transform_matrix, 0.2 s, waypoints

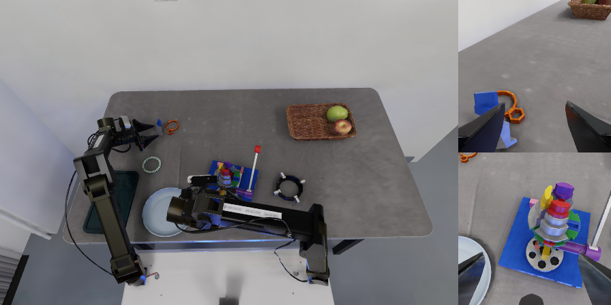R 205 36 252, 72 -2 -70, -1 -100 1, 84. L 558 309 93, 45 -84 -29, -88 -47 0, 54. Camera -121 -34 986, 53 2 -85, -1 -100 -3
right matrix: 0.695 -0.011 0.719 0.205 0.000 -1.000 -0.015 0.036 0.719 0.011 -0.695 0.252; gripper: 0.084
left matrix: 0.135 -0.883 0.449 0.558 -0.260 -0.469 -0.844 0.309 0.956 -0.003 -0.293 0.093; gripper: 0.054

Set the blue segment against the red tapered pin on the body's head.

right matrix: 0.695 -0.011 0.719 0.205 0.000 -1.000 -0.016 0.036 0.719 0.011 -0.695 0.252; gripper: 0.085
left matrix: 0.133 -0.871 0.473 0.571 -0.249 -0.491 -0.835 0.323 0.959 -0.006 -0.282 0.084
